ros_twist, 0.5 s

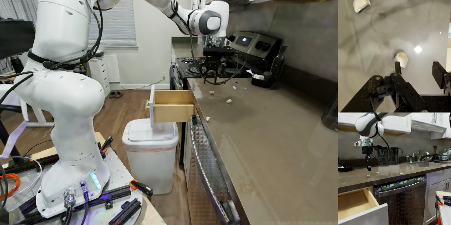R 656 17 75, -1 -1 -100, -74 67 0, 50. Camera -27 -492 350, 55 68 -49, 78 -63 0

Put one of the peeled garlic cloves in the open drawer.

twist: {linear: {x: 0.001, y: -0.002, z: 0.001}, angular: {x: 0.00, y: 0.00, z: 0.00}}
gripper: {position: 0.050}
